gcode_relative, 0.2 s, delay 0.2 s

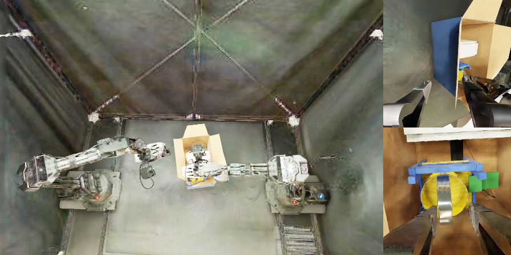R 67 -18 150, 23 4 -97, 14 -99 -1, 27. L 117 136 238, 9 -55 -83, 12 -82 56, 49. Camera -234 23 1239, 44 -1 -90, 2 -100 1

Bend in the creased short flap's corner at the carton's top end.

T1 G91 G1 X-4.2 Y-3.4 Z26.2 A-0.2 B-0.8 C5.0 S28.0
T2 G91 G1 X0.2 Y-1.3 Z0.3 A0.0 B0.0 C0.0 S49.9
